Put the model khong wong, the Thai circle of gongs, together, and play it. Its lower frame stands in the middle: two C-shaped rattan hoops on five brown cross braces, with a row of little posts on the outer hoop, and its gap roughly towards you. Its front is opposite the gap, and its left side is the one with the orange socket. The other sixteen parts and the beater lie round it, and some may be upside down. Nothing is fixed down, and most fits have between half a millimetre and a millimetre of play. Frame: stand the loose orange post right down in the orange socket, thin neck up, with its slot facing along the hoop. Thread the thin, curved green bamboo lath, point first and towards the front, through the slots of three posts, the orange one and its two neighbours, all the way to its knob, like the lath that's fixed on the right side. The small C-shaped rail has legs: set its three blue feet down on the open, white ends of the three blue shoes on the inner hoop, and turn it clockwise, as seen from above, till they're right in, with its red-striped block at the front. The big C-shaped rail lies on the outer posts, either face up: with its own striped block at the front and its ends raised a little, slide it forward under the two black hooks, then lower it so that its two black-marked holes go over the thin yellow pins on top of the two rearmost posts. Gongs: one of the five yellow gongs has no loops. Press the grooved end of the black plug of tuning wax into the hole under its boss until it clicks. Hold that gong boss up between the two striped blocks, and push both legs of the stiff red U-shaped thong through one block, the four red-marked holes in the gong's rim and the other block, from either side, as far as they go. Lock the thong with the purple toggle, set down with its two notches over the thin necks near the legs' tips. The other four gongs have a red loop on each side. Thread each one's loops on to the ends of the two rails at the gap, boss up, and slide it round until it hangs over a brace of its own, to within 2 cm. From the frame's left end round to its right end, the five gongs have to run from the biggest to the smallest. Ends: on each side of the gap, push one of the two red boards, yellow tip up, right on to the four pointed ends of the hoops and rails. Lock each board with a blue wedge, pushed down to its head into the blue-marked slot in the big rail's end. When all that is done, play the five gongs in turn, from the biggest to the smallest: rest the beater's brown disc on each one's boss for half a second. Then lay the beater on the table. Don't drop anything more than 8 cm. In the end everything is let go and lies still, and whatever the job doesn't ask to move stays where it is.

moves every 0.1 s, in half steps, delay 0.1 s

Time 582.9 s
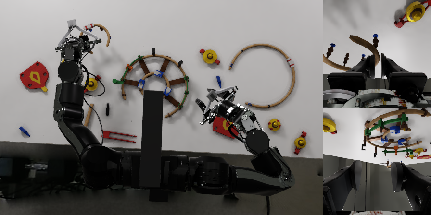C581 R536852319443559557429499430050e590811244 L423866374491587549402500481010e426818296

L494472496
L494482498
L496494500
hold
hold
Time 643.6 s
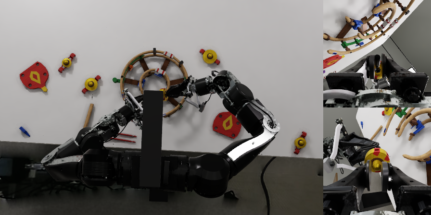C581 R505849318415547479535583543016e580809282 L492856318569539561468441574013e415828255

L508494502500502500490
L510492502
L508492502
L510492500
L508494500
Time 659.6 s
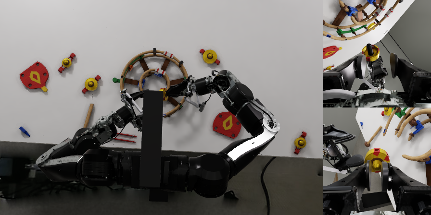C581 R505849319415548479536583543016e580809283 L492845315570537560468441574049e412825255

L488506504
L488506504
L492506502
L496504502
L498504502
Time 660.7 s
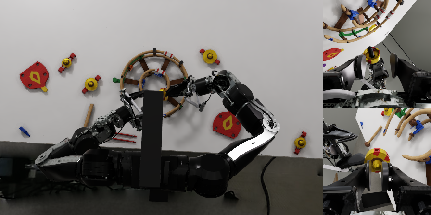C581 R505849319415548479536583543016e580809283 L491849314573541556474442577049e410824256

L492582452478532511500e483480519
L480590443472536509500e481476521
L461594436466536509500e479472523
L443592432462532512500e479470523
L429582433460528510500e479470521
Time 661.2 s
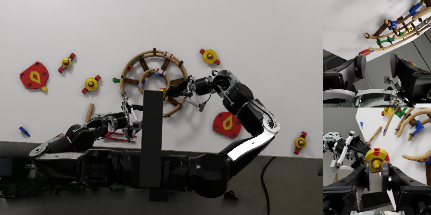C581 R505849319415548479536583543016e580809283 L486869299581555519503462593049e407819260

L421568435460522508500e481470519
L416554443460514508500e481470517
L418538451464508508500e483472513
L426526463470504507500e486476511
L443516472476502505500e490482508
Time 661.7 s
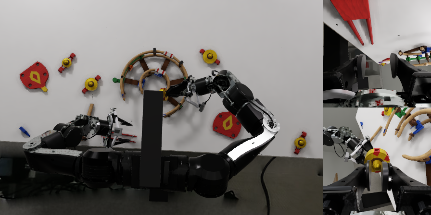C581 R505849319415548479536583543016e580809283 L468881285580559490516494598049e403813264

L463510484486500503500e494488506
L484504495494500502500e498494504
L496500498
hold
hold
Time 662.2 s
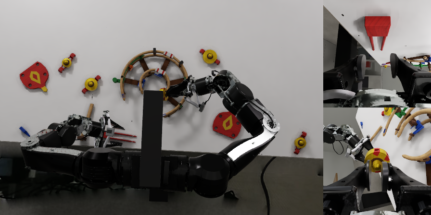C581 R505849319415548479536583543016e580809283 L464882283579560487517500599049e402811264

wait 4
L500508498
L502514498
L504518498
L510514498
L510512498
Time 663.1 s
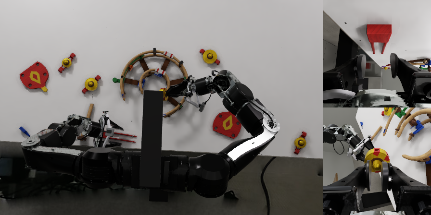C581 R505849319415548479536583543016e580809283 L463885283578561486516501599049e402812265

L510512498
L508512498
L508510498
L508508498
L508508496
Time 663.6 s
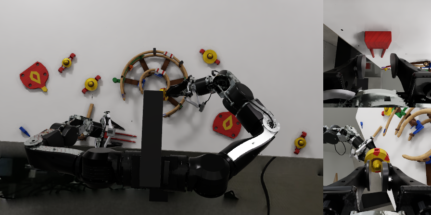C581 R505849319415548479536583543016e580809283 L464887283578561486516501599049e404814265

L508508496
L508508496
L508506496
L506506496500500496500
L506506498
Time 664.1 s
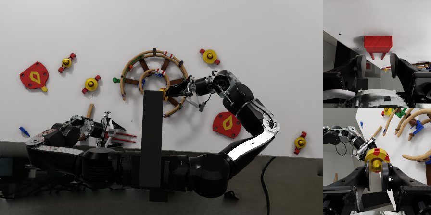C581 R505849319415548479536583543016e580809283 L464888283578561486516501599049e404815265

L504506498
L506506498
L506506498
L506506500
L504508500
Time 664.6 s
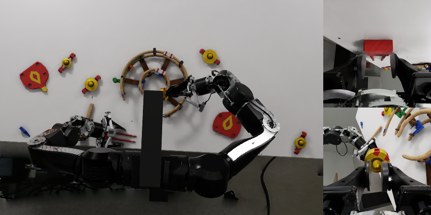C581 R505849319415548479536583543016e580809283 L465889283579559486516501599049e405816266

L502510498
L502512498
L500512498
L500512498e506510492
L498512496e504508490
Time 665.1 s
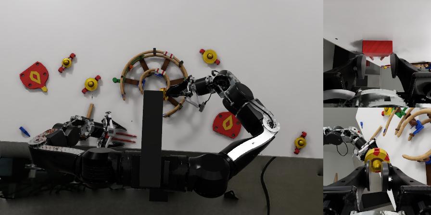C581 R505849319415548479536583543016e580809283 L465889283580558486516501599049e406817266

L500512496
L498512496
L498512496
L496510496
L496510496
L496510496
L496510496
L496510496
L496510496
L496510496
L496510496
L494502496
L494496496
L494496496
